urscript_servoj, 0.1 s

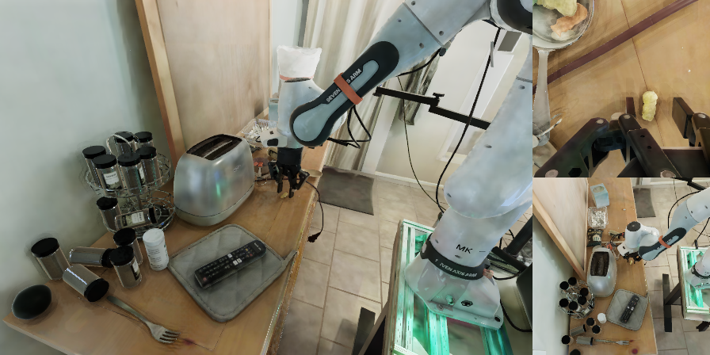R joints -35 2 30 -142 0 143 -84, 464 -31 306, -2 2 -100, -98 17 2, 40. Camera 236 610 795, 36 -76 -54, -89 -45 5
servoj([-0.6105, 0.0296, 0.5314, -2.4871, 0.0045, 2.4885, -1.4695])
rq_move(139)

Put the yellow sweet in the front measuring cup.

servoj([-0.6072, 0.0391, 0.5303, -2.4999, -0.0306, 2.5302, -1.4213])
rq_move(141)
